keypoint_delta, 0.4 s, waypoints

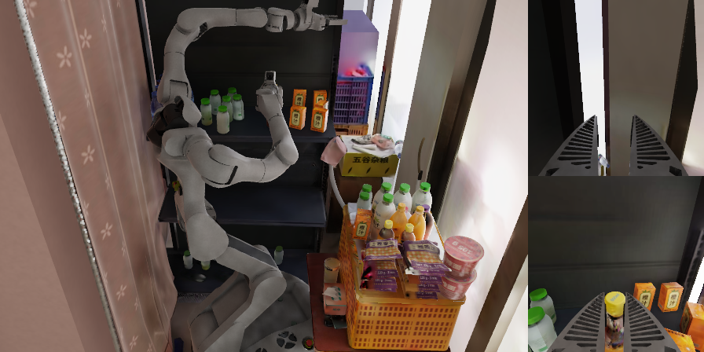R 48 877 2006, 14 27 95, 99 -1 -14, 29. L 326 575 2033, 84 16 52, 53 0 -85, 58. Camera 1661, 0 56 83, 100 0 0

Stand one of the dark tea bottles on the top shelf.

R501503500529499497471499505 L500500500502500496498500504
